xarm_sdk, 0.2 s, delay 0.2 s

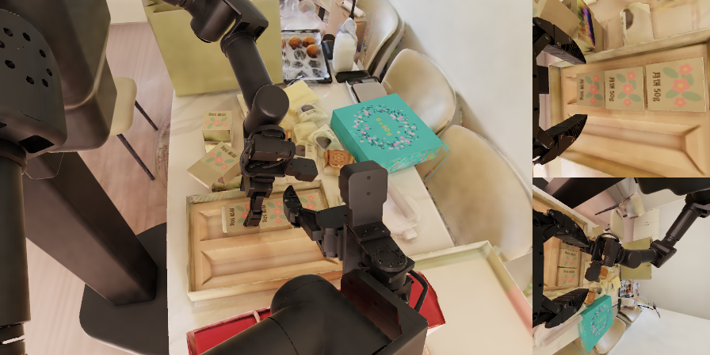R 382 -191 352, -6 90 -43, 100 7 0, 86. L 258 -57 91, -26 2 -97, -2 -100 -2, 98. Camera 243 -513 838, 9 59 -80, 99 -15 0
right.set_servo_cartesian([382.1, -190.6, 352.3, 179.6, -64.7, 94.4])
right.set_gripper_position(698)
left.set_servo_cartesian([258.2, -57.4, 91.1, -178.9, 15.1, -1.1])
left.set_gripper_position(789)

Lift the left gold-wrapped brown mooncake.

right.set_gripper_position(694)
left.set_servo_cartesian([287.9, -40.7, 137.3, -179.3, 14.6, -13.8])
left.set_gripper_position(745)
